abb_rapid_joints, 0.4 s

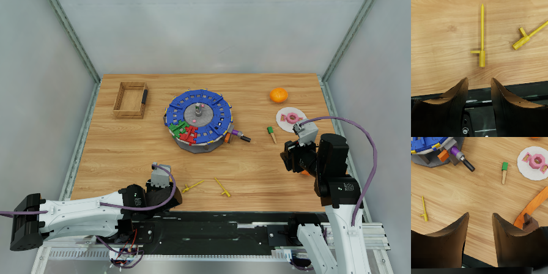R joints -1 37 48 -45 -20 -13, 218 -251 217, 77 33 -54, 40 -92 1, 36. L joints -73 52 28 -48 -33 -59, 113 174 49, 59 -8 -81, -14 -99 0, 34. Camera -142 -3 941, 50 2 -86, 2 -100 -2
T_ROB_R: MoveAbsJ [-0.7,36.7,48.1,-44.7,-19.7,-12.6], vmax, fine, tool0;
T_ROB_R: g_MoveTo 35.8;
T_ROB_L: MoveAbsJ [-72.7,51.7,27.6,-48.1,-33.1,-58.7], vmax, fine, tool0;
T_ROB_L: g_MoveTo 34.4;

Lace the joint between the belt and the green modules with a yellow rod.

T_ROB_R: g_MoveTo 36.0;
T_ROB_L: MoveAbsJ [-70.3,53.4,26.4,-42.7,-33.1,-56.1], vmax, fine, tool0;
T_ROB_L: g_MoveTo 35.3;
